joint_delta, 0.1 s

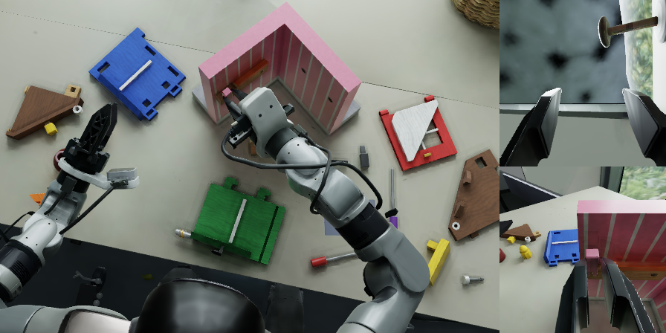R joints -60 -36 45 -3 63 30 -3, 374 58 171, 59 76 -28, 79 -61 1, 11. L joints 4 73 -23 -10 37 11 43, 319 233 168, 92 -29 27, 33 17 -93, 56. Camera 77 -32 936, 25 5 -97, 20 -98 0

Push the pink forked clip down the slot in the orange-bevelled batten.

R496520497529493479501489 L500500500500500500500502
